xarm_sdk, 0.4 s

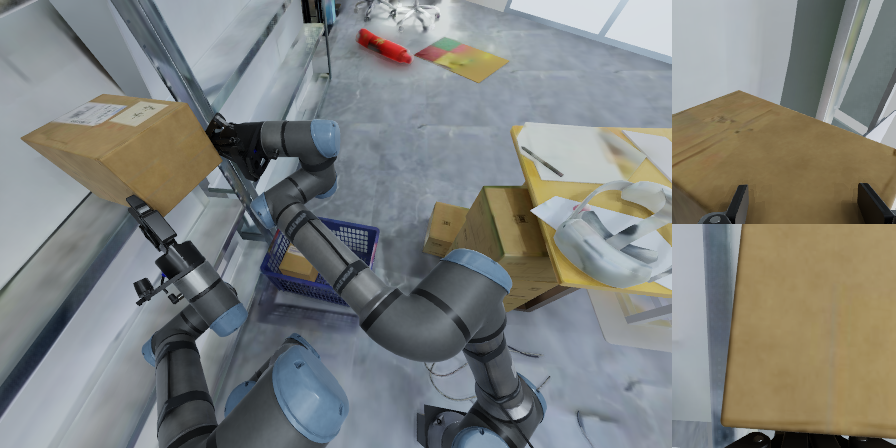R 510 419 954, -1 100 -6, 1 6 100, 0. L 317 469 962, 49 57 66, -14 -69 71, 75. Camera 83 -4 1328, 52 16 -84, 16 -98 -8
right.set_servo_cartesian([510.2, 418.6, 954.4, 93.4, -0.6, -179.3])
right.set_gripper_position(1)
left.set_servo_cartesian([316.7, 468.6, 961.7, 47.3, -14.9, 152.7])
left.set_gripper_position(729)

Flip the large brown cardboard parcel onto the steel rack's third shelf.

right.set_servo_cartesian([459.6, 516.0, 921.9, 89.4, 0.3, -173.1])
right.set_gripper_position(0)
left.set_servo_cartesian([281.1, 535.2, 925.7, 39.2, -17.1, 162.4])
left.set_gripper_position(725)
